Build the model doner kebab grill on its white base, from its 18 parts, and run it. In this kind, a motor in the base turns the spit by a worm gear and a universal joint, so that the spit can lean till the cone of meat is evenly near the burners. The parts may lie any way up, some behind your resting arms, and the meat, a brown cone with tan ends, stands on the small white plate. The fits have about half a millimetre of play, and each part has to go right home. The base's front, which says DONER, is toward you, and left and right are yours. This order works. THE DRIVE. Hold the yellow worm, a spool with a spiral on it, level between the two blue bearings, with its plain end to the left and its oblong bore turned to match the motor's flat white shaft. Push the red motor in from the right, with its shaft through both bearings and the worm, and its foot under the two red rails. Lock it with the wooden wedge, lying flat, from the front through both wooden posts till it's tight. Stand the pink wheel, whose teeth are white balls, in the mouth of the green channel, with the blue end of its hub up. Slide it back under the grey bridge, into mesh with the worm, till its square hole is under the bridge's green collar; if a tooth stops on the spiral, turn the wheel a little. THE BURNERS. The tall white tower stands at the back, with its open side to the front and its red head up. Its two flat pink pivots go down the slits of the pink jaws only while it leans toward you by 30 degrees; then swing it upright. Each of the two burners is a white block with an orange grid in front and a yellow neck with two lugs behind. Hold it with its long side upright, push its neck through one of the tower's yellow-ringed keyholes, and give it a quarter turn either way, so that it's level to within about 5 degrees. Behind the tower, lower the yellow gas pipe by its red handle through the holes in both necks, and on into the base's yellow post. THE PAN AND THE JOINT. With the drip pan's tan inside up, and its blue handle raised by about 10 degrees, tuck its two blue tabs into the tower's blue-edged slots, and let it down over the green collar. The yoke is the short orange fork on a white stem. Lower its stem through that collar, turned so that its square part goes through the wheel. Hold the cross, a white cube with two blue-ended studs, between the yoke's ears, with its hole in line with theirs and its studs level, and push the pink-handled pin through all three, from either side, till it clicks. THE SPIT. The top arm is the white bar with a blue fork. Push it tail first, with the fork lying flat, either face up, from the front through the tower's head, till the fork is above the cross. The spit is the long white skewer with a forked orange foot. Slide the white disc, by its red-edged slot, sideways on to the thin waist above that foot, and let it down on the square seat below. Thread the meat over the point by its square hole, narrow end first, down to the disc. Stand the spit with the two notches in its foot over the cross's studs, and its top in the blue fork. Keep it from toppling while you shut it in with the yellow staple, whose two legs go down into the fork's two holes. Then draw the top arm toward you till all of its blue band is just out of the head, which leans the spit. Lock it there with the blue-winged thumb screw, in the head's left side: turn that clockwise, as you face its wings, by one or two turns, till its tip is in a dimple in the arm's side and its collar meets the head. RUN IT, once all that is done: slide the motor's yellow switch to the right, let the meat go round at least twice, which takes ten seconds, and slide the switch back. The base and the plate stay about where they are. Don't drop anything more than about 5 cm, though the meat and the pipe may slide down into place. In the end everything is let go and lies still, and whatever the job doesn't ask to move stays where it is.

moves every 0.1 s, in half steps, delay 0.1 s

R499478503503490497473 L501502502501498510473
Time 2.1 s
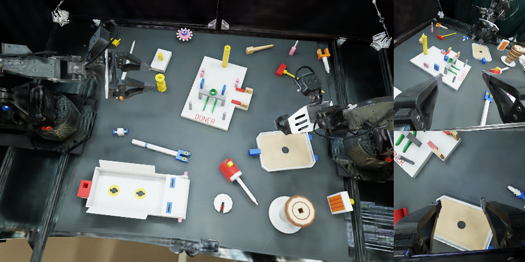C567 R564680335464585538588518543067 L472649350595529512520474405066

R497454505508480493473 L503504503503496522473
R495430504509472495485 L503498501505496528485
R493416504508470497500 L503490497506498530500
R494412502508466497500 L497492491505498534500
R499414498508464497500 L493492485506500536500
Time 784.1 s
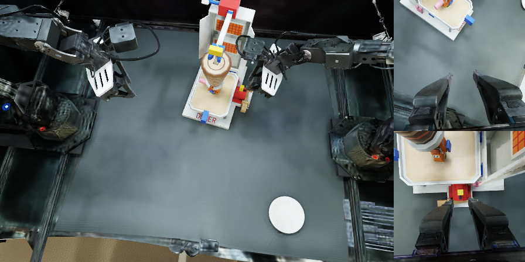C567 R539676362452587516530499595025 L461645338550586506531488406033

L491522511515506499500
L494518513513504500500
L495518510513504500500
L494518508513504500500
L494520508513504500500
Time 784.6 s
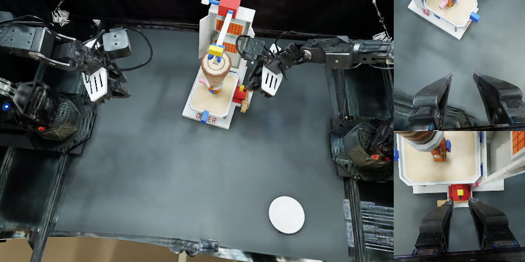C567 R539676363452586516530499595025 L458647340552585512527497404033

L497518509511504501500
L498516507509502501500
L502510506
L505508503
L503510503
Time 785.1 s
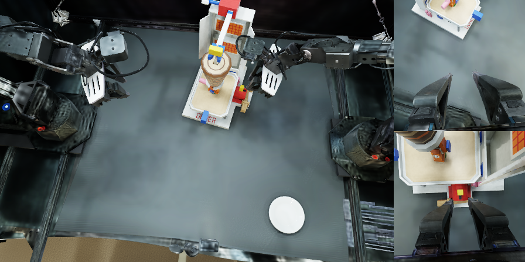C567 R539676363452586516530499595025 L457648341553584515525501403033

L503510503
L503510503
L503508501
L502508499
hold
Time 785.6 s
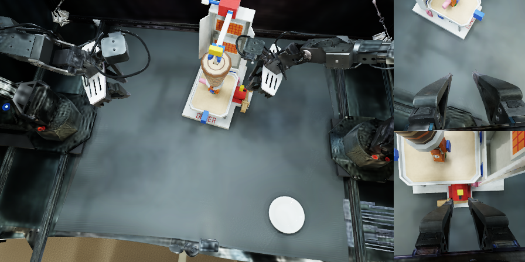C567 R539676363452586516530499595025 L457649341552584516526502403033

hold
hold
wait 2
R494510502
R489522504
R489526504
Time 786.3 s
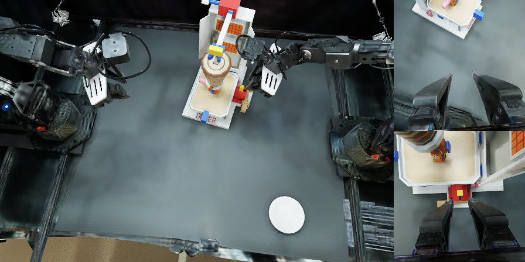C567 R539677363452586516531499595025 L457650341552584516525503403033

R490526501
R492526501
R490524501
R492522501
R493520498
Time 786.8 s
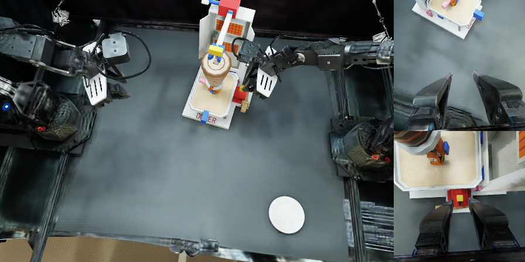C567 R537680364452586517531499595025 L457650341552584516525503403033

R494520500
R494520500
R494518500
R496514499
R499510498
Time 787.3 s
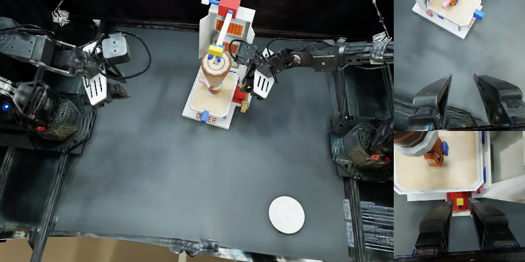C567 R536682364452586517531499595025 L457650341552584516525503403033

R501508497
R501510497
R501508497
R499504498
R501502496
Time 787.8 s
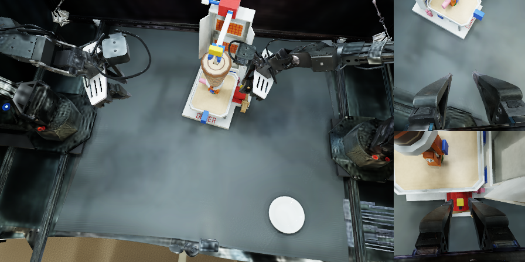C567 R535683364452586516531499595025 L457650341552584516525503403033

hold
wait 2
R500502500500500500475
R500500500500500500475
R500500500500500500488
R502502499499500498489
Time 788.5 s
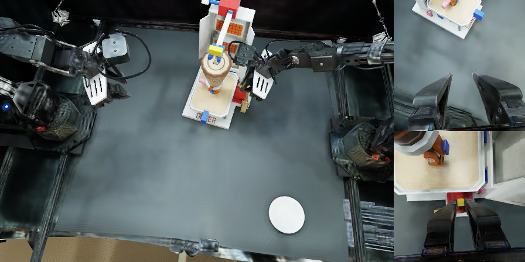C567 R535684364452586516531499595012 L457650341552584516525503403033

R499500498500500500489
R502502499499500498489
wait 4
R504500499
R508500497
R511502496
R513500496
R517500494
R520502496
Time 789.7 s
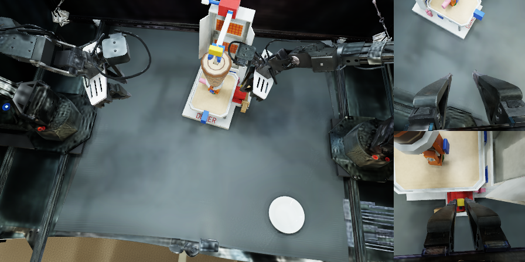C567 R536683364453587516531499595012 L457650341552584516525503403033

R517502494
R513500496
R512502498
R509500497
R510500499
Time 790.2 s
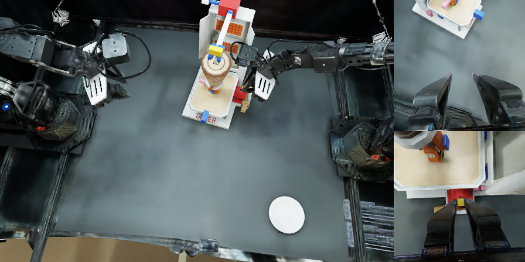C567 R537683363453587516531499595012 L457650341552584516525503403033

R510500499
R508500499
R504502499
hold
hold
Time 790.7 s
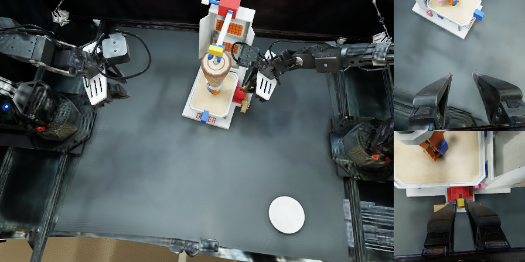C567 R538683363453587516530499595012 L457650341552584516525503403033

hold
hold
hold
hold
hold
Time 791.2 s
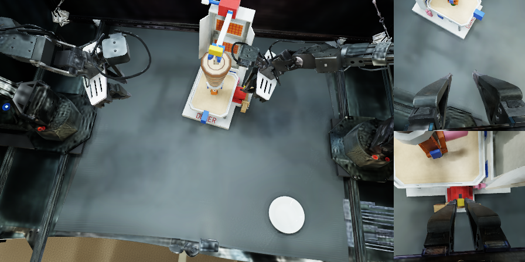C567 R538684363453587516530499595012 L457650341552584516525503403033

hold
hold
hold
hold
hold
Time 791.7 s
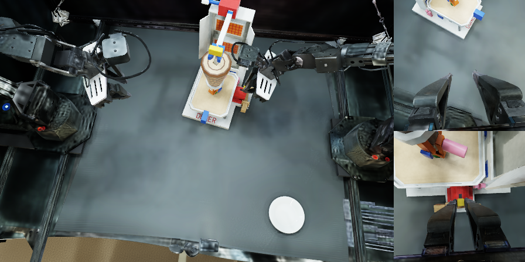C567 R538684363453587516530499595012 L457650341552584516525503403033

hold
hold
hold
hold
hold
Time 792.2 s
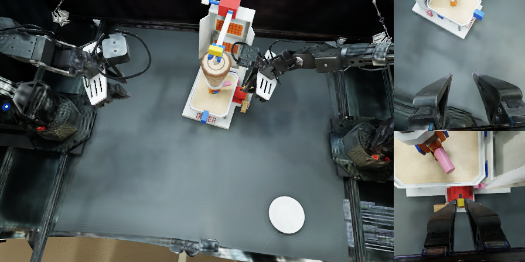C567 R538684363453587516530499595012 L457650341552584516525503403033

hold
hold
hold
hold
hold
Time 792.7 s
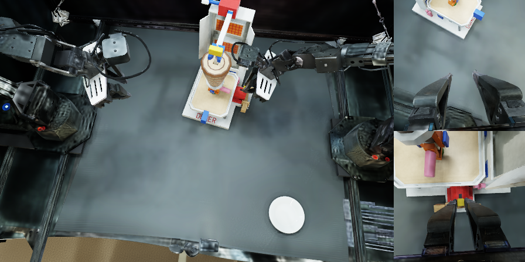C567 R538684363453587516531499595012 L457650341552584516525503403033

hold
hold
hold
hold
hold
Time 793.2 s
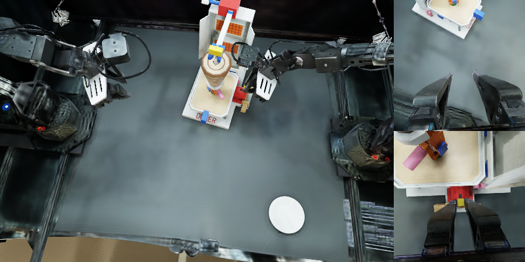C567 R538684363453587516531499595012 L457650341552584516525503403033

hold
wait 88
R498498501
R494496502
R492498503
R491496503
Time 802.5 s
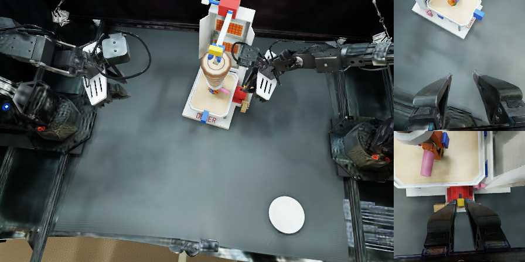C567 R538684363453587516531499595012 L457650341552584516525503403033

R489496504
R489496504
R489498504
R486496503
R486496503
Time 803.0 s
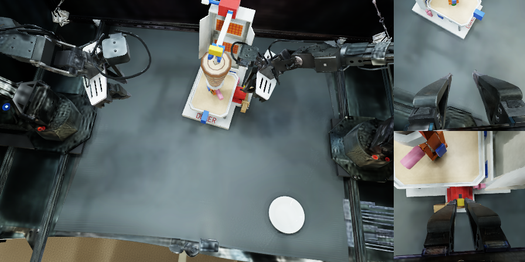C567 R538684363453587516531499595012 L457650341552584516525503403033

R488498502
R488496502
R487496504
R485496505
R484496503
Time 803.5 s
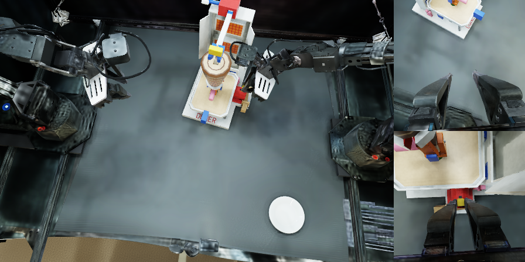C567 R537684364453587516531499595012 L457650341552584516525503403033

R489498504
R490496501
R491496503
R491498503
R491498503
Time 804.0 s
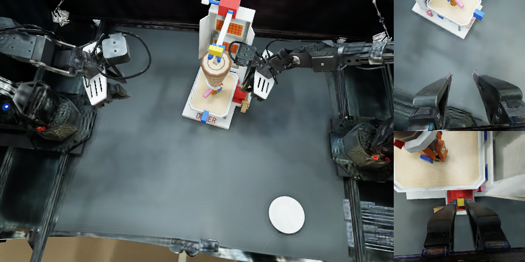C567 R536684364453587516531499595012 L457650341552584516525503403033

R491498503
R491496503
R491496503
R492498503
R491496503
R491498503
R491494503
R491496503
R491494503
R490498501
R492496503
R491496503
R491498503
R496496499
R502494499
R504494499
R504494499
R506494498
R506494498
R502492499
R504494499
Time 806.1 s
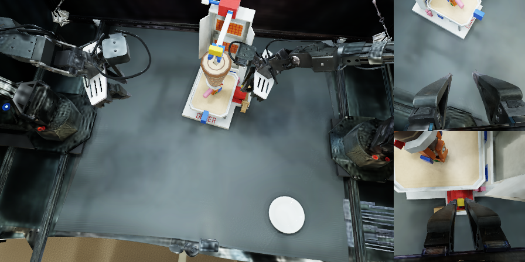C567 R536684364453587516531499595012 L457650341552584516525503403033

R502492499
R502492499
R500494500
R498494501
R498496501
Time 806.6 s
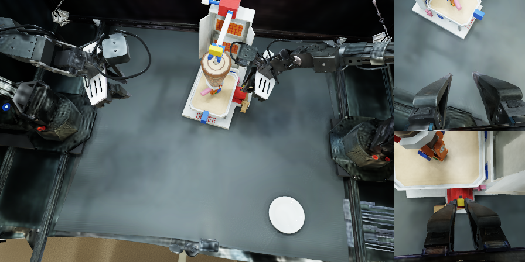C567 R537683363453587516530499595012 L457650341552584516525503403033

R498496501
hold
R497496503
R496496501
R498496501
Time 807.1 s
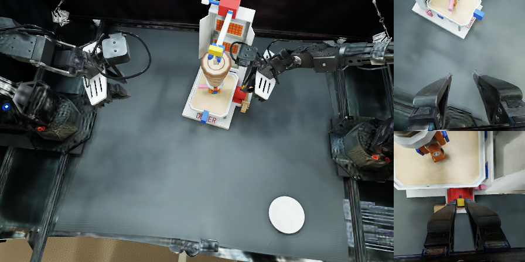C567 R537683363454587516530499595012 L457650341552584516525503403033

R496496501
R498496501
R496496501
R496494501
R498496501
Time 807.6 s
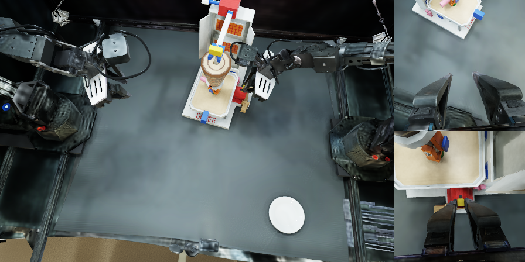C567 R537683363454587516530499595012 L457650341552584516525503403033

R496496501
R496496501
R498496501
R498500501
R496500501
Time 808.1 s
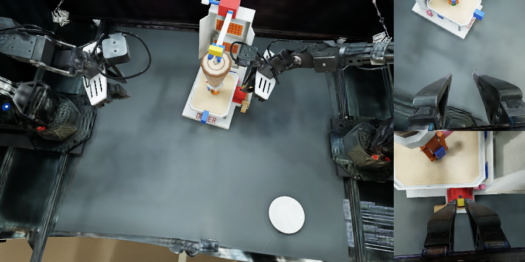C567 R537683363454587516530499595012 L457650341552584516525503403033

R492500503
R494502500
R494502502
R492502503
R491502503
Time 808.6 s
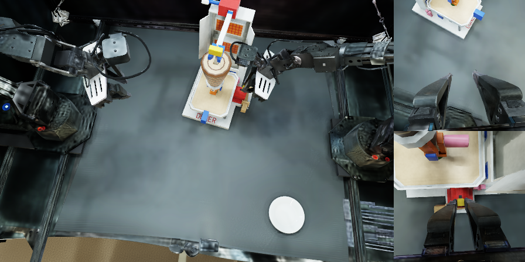C567 R537683363454587516531499595012 L457650341552584516525503403033

R489500504
R489502504
R487502504
R485500505
R485502505
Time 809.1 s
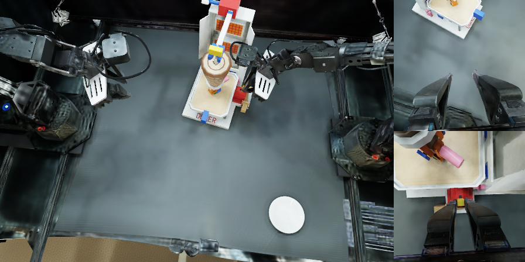C567 R537683363453587516531499595012 L457650341552584516525503403033

R487500504
R489500504
R491502503
R491502503
R491502503
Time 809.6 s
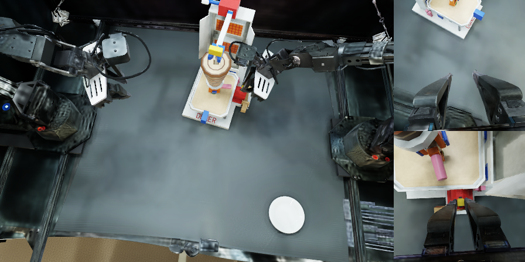C567 R536683364453587516531499595012 L457650341552584516525503403033

R494502502
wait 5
R498502501
R496504501
R498504501
R498504501
R501504502
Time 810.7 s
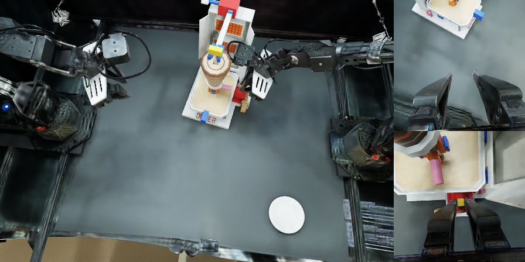C567 R535683364453587516530499595012 L457650341552584516525503403033

R500506500
R500504500
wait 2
R500504500
hold
R500504500498500501517
R500504500498500501517
R502504499498502501513
R511514496
R511514494
R511512494
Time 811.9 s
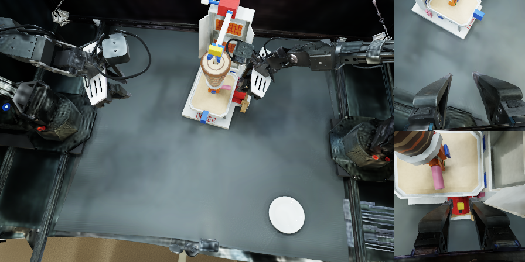C567 R533682365451586517530499595027 L457650341552584516525503403033

R511512494
R509510497
R508506497
R504504501
hold
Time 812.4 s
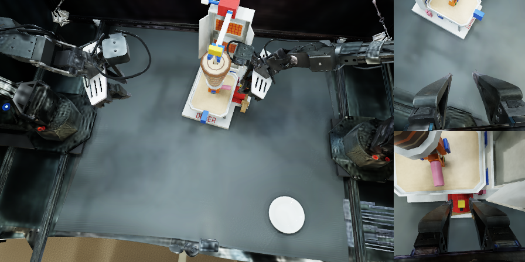C567 R534684364452586516531499595027 L457650341552584516525503403033

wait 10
R516468484500498500500
R530438469500494500500
R508428453504488505500
R481440443505484509500
R462452430505478509500
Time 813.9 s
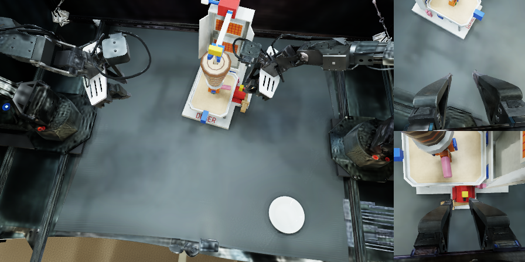C567 R537676360451586514527499596027 L457650341552584516525503403033

R468466449502484506500
R470464449503484508500
R468460441503484509500
R461456427503478509500
R469464445503484508500
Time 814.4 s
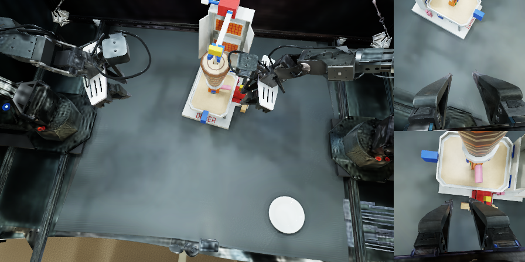C567 R532672347448585508515499599027 L457650341552584516525503403033

R473464444501484508500
R473462437501484510500
R468456422501478510500
R474462441503484509500
R478464442503484509500
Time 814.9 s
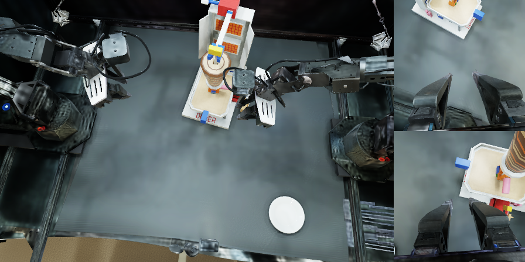C567 R528668333445584501501499600027 L457650341552584516525503403033

R480462433501482510500
R477458419501478510500
R482462439501484508500
R486462439501484508500
R487460430499482511500
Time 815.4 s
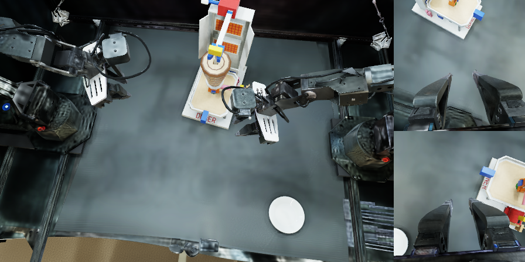C567 R526665320444582495489499599027 L457650341552584516525503403033

R487456416499480511500
R489462436499484511500
R492460437499484511500
R494456432499482511500
R498454418499480511500
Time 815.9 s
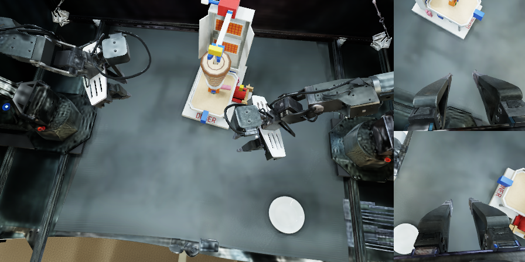C567 R525661307442581488477499597027 L457650341552584516525503403033

R497460435499484509500
R502458436497484509500
R506456430497482509500
R510452417497480511500
R506460435497484509500
